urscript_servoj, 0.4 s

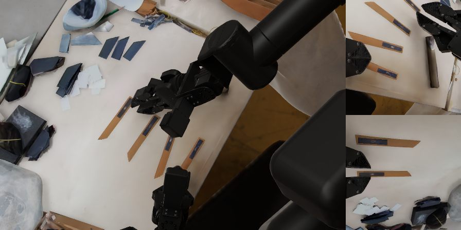R joints -75 -28 112 -109 -26 38 0, 412 90 46, 34 54 -77, 81 24 53, 16. L joints -56 75 -118 -138 55 16 32, 227 117 39, 44 -48 -76, -74 -67 -1, 0. Camera 147 192 1205, 16 -13 -98, -62 -79 0
servoj([-1.3007, -0.4860, 1.9517, -1.9043, -0.4589, 0.6577, 0.0027]) # right
rq_move(218) # right
servoj([-0.9831, 1.3030, -2.0508, -2.4139, 0.9627, 0.2722, 0.5586]) # left
rq_move(255) # left

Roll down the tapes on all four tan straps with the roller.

servoj([-1.3265, -0.5438, 1.9626, -1.9695, -0.4569, 0.6628, -0.0017]) # right
rq_move(217) # right
